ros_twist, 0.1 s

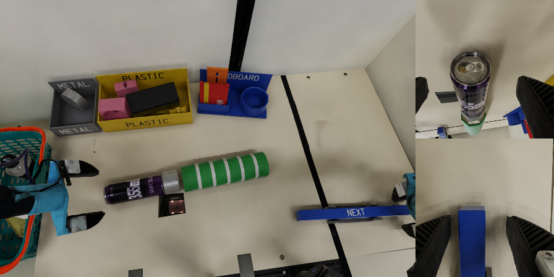R 138 -590 26, -2 -23 -97, -100 9 0, 58. L 281 217 70, 21 -51 -84, 98 13 16, 91. Camera 114 -36 706, 41 -7 -91, -13 -99 2

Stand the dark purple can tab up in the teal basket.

right_twist: {linear: {x: -0.005, y: 0.016, z: 0.070}, angular: {x: 0.00, y: 0.00, z: 0.00}}
right_gripper: {position: 0.060}
left_twist: {linear: {x: 0.010, y: -0.060, z: -0.075}, angular: {x: -0.14, y: 0.16, z: -0.13}}
left_gripper: {position: 0.092}
